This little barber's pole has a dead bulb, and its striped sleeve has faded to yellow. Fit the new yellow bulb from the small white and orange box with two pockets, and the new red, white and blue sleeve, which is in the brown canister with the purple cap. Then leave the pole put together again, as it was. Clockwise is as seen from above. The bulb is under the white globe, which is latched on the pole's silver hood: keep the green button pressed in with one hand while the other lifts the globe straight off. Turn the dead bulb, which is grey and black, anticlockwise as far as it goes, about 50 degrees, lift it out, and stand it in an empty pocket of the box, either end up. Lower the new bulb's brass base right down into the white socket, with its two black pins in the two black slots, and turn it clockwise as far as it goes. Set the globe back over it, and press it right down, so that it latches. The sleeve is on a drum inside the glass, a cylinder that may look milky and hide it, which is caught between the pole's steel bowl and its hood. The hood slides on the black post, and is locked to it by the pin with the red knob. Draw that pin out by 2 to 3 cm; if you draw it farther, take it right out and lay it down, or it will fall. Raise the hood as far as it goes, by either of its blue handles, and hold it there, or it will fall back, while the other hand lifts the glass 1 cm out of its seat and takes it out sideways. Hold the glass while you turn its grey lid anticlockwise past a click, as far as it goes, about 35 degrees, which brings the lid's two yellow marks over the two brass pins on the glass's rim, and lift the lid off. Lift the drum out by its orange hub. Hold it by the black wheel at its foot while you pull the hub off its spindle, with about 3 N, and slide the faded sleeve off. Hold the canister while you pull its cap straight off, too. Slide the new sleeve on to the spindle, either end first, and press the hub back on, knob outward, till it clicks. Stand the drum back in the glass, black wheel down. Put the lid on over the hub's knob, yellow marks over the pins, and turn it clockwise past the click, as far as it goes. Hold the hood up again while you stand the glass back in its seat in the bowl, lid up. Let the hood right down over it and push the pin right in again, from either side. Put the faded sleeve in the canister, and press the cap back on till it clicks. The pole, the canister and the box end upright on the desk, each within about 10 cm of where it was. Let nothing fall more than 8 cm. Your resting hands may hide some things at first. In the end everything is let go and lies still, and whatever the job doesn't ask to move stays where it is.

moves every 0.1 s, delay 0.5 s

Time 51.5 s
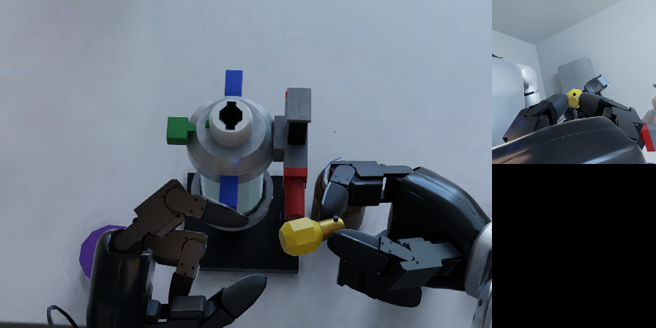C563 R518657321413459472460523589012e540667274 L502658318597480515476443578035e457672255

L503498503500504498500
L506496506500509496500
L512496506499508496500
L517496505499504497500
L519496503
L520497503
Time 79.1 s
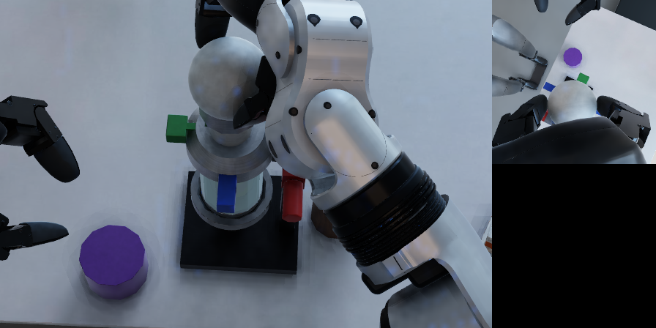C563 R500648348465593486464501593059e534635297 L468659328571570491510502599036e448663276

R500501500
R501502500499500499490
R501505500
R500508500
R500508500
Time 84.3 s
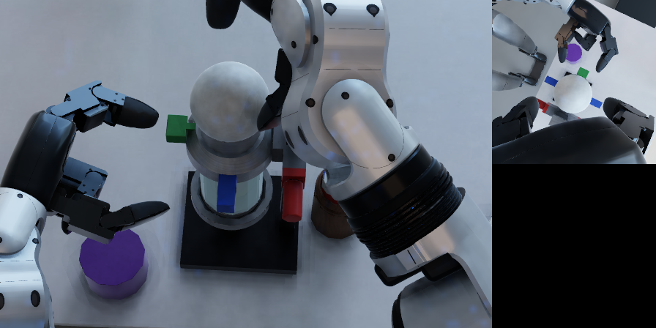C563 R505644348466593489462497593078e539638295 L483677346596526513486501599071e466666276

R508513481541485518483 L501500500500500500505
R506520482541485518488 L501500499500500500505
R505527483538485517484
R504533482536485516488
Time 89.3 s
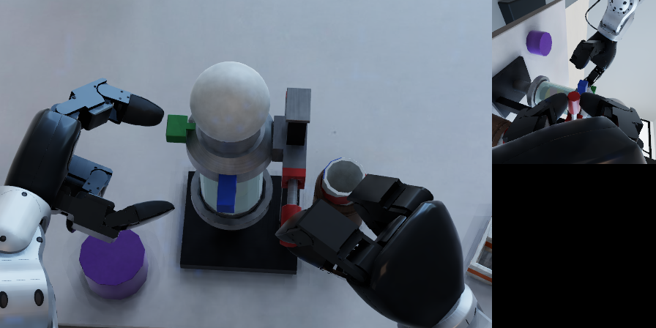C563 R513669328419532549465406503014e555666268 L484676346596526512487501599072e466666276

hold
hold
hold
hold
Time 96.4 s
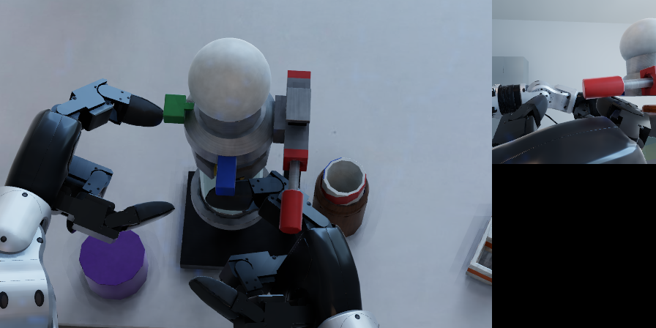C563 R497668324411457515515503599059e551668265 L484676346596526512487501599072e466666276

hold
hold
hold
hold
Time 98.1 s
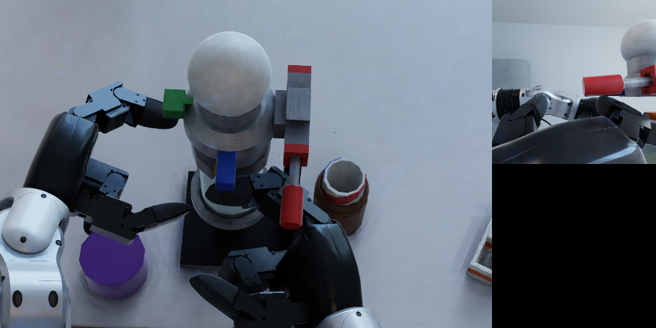C563 R497666324412455514514502599059e551668265 L487678346596526512487502599072e466666276

Re500500500 L509502502e500499502
L514503502
Re500500500 L510501502e501498503
L513501503
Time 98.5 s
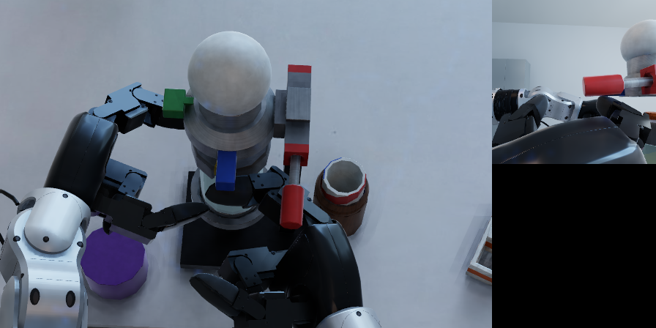C563 R497666324412455514514502599059e551668265 L491679347596525512487502599072e467666277

Re500500500 L509500502e500498503
Re500500500 L506499502e497498503
L509500502
L509500502
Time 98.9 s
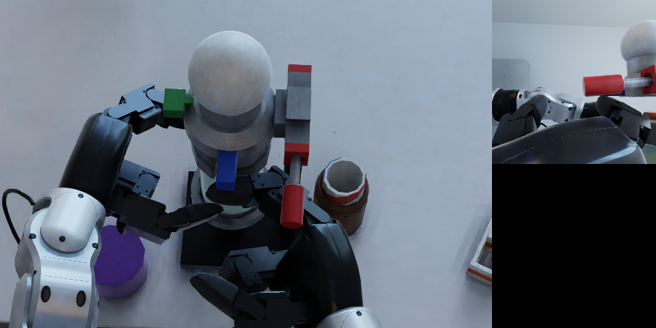C563 R497666324412455514514502599059e551668265 L495680347596525512487503599072e467666277

L506500501
L502498501500501499460
L502498501500501499460
L502498501500501499460
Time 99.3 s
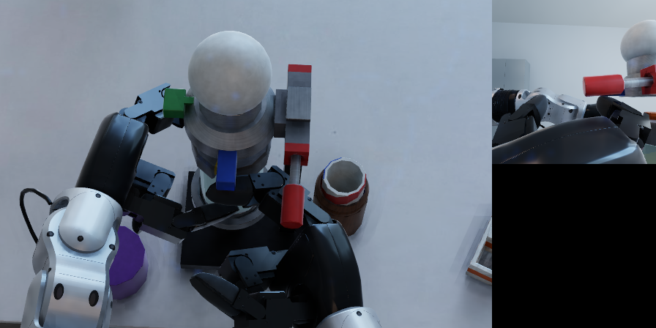C563 R497666324412455514514502599059e551668265 L497681347596526512487502599072e467665278

L501498501501500499460
L501498501501500499460
L500498501501500500460
hold
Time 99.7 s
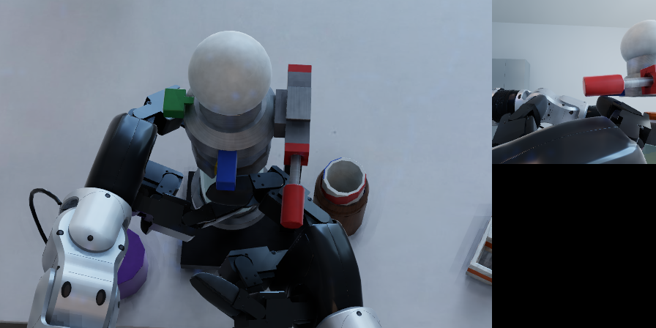C563 R497666324412455514514502599059e551668265 L498681347596525511487503599052e467665278

hold
hold
hold
L500494500
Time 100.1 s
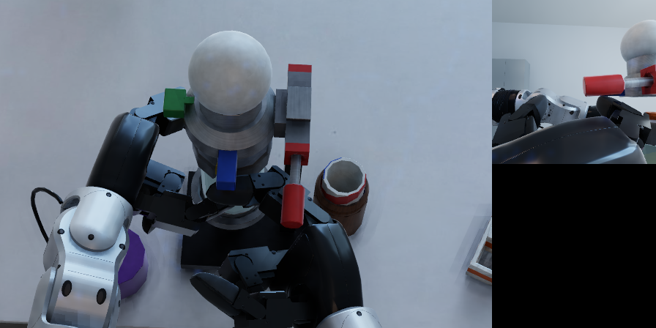C563 R497666324412455514515502599059e551668265 L499681347596525511488503599052e467665278

L500490500
L500487500
L501489500
L500493499
L499496499
L499497499
L497499498
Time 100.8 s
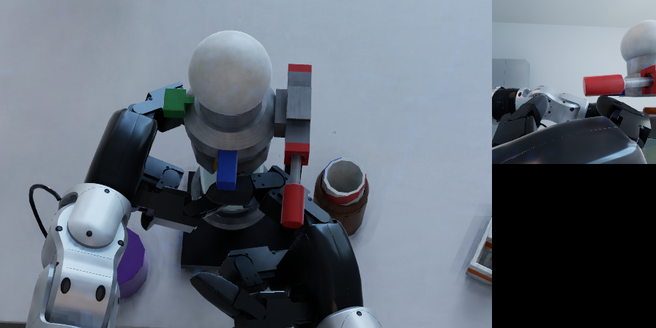C563 R497666324412455514515502599059e551668265 L498679348596525512487503599052e467665278

L486500495
L477500493
L470500491
L470498490
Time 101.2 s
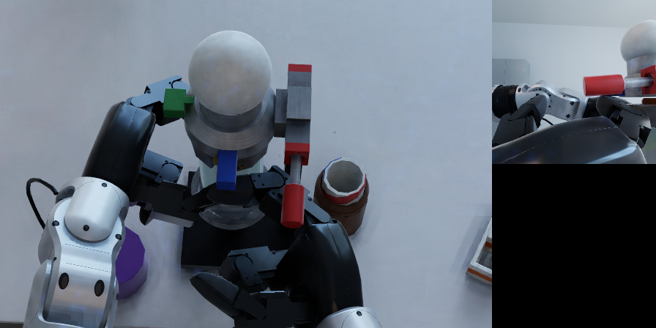C563 R497666324412455514515502599059e551668265 L498677348596524512487503599052e467665278

L469498485
L469497481
L471496472
L475495466
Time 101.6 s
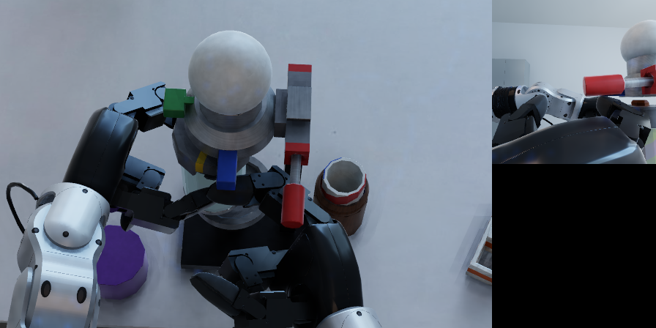C563 R497666324412455514515502599059e551668265 L492678346596526511488503599052e464666276

R500508500 L483493464
R500516500 L488491467
R500524500 L493492480
R500531500498500497500 L495496490
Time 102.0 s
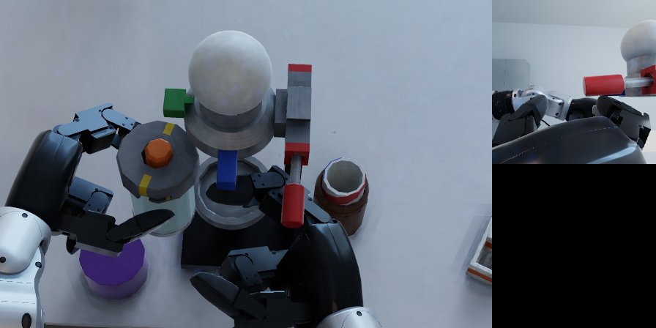C563 R497666324412455514515502599059e551668265 L481678339596526511488503599052e458669270

R499533500497500495500 L496499497
R499530499496499495500 L496501497
R500529497496499496500 L496501498
R500530495496498496500 L496502498
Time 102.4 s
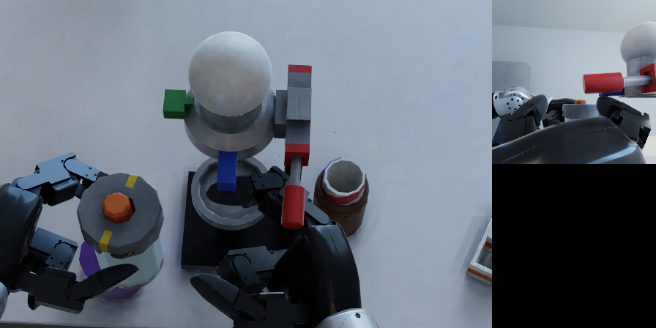C563 R497667324414451513515499599059e549669265 L477676328596525511488502599052e456671261

R507528479497497493500 L497502498
R514525463498495490500 L498501499
R514522450498493488500
R513521447497492488500
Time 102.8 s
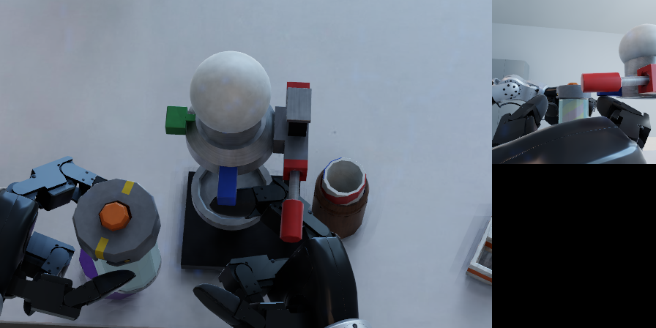C563 R498674325413452513516498599059e547670264 L477675328596525511489501599052e456671260

R512514449498491485500
R511509453498490482500
R504498466500487472500
R500491479501485463500e540469502
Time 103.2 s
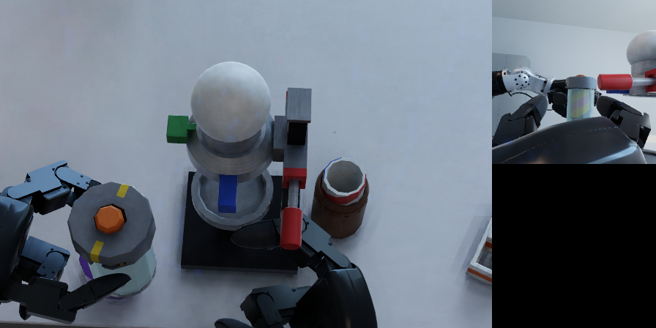C563 R503678316411456512516494599059e551670259 L476676327596525511488502599052e455671259

R496484487502483458500e536464516
R497482492503485457500
R500483495503486456500
R503484495502488455500
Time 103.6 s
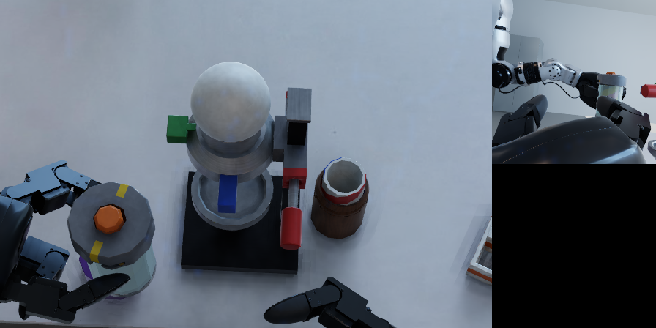C563 R509677302404474502505487599059e563664252 L476676327596525511488502599052e455671259

R505488499502490454500 L509493496500502500490
R507491503502491454500 L516486493500503500490
R505491521497504462510 L529475487499506500490
R501487536494516470510 L538470482499508500490
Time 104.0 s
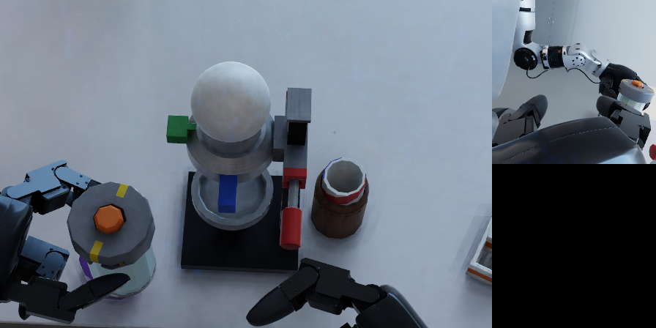C563 R507663300404521480475478594059e574651260 L476676327596525511488502599052e455671259

R499488549492525476518 L535472483499507500490
R501488557493528478517 L529477486499505500490
R504493551493525482519e469467519 L516489492
R506497542494522485515e478468510 L508496496
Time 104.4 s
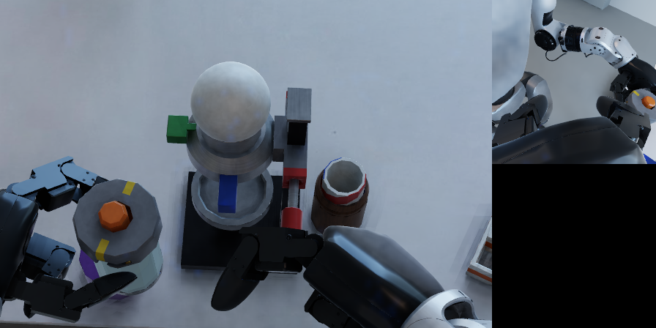C563 R504651301429564471450482585060e571637279 L480671325597524508491502600052e456671260

R510505528494516490511 L503501499
R511509516494511494508 L502502500
R513509510496508496506 L502501500
R513506509497508496506 L502501500
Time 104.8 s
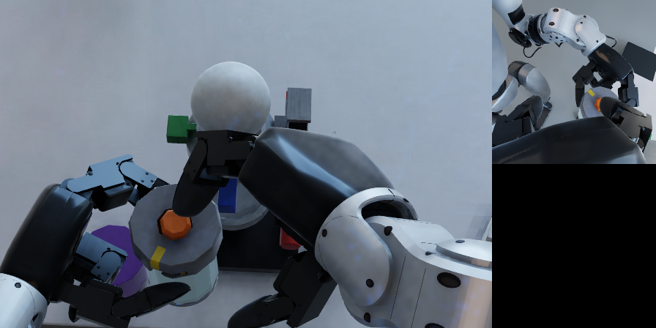C563 R497641315438576482463492593072e557627294 L490662320597524501499502600052e458671261

R513506509497508496505
R512507509497508496505
R509505506498506497505
R506503504498504498505
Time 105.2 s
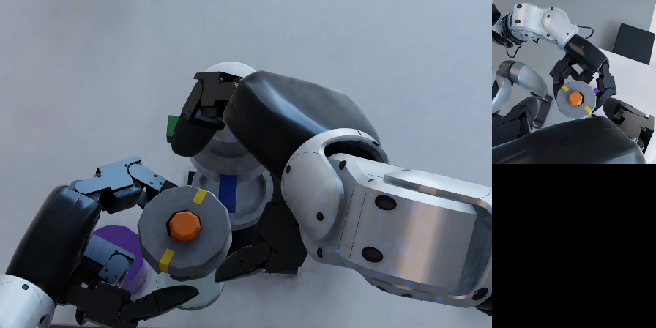C563 R497641319441579484470497595078e553621296 L491662320597524501499502600052e458671262

R503501502499501499505
hold
hold
hold
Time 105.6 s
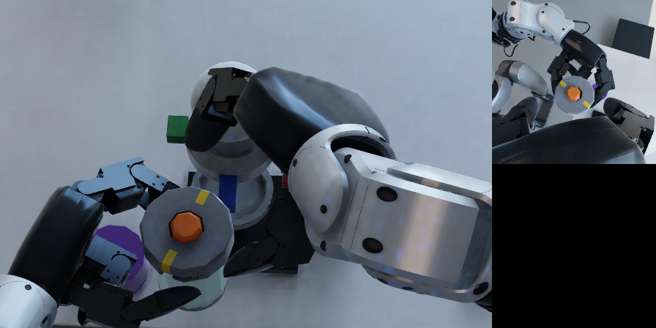C563 R500642321442580486475499597079e553621295 L491662320597524501499503600052e459671262

hold
hold
hold
hold
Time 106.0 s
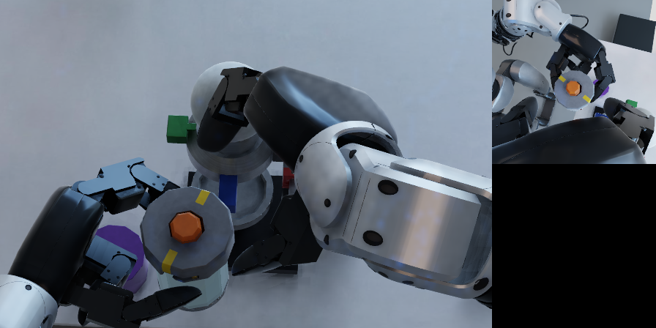C563 R500643321443581485476501597079e553621295 L491662320597524501499503600052e459671262

R497502501500493500500 L499501500500493500490
R495504502500486500500 L499501499500485500490
R492509501501484500500 L499500498500481501490
R488514498500486500500 L499498498500481501490
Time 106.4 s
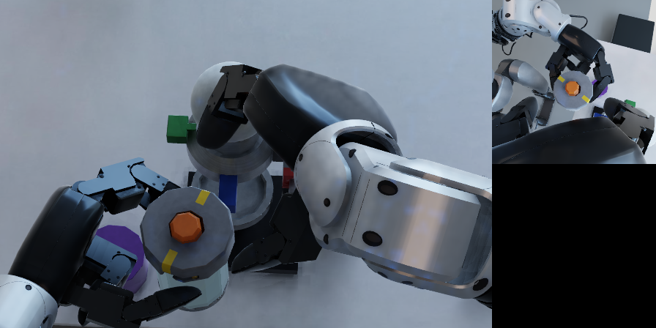C563 R500642322443581485476500597079e554620295 L491662320597524501499503600052e459672261

R487517496500493500500 L498499499500488501490
R486520495 L499500499500495501490
R487520494
R489518495
R494511496
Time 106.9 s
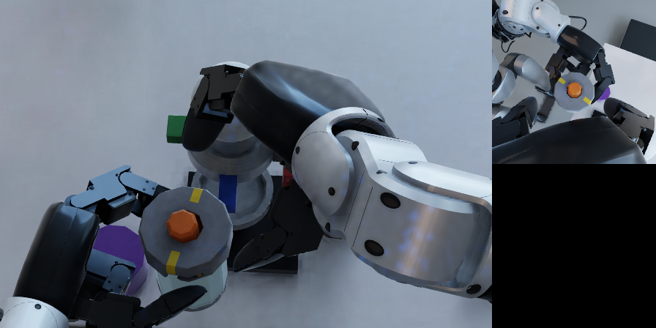C563 R498644322446581477461500592079e555619295 L491662320595525520479503598052e463672259

R497505497
R499502498499500500460
R499502497499499500460
R499502497499499500460
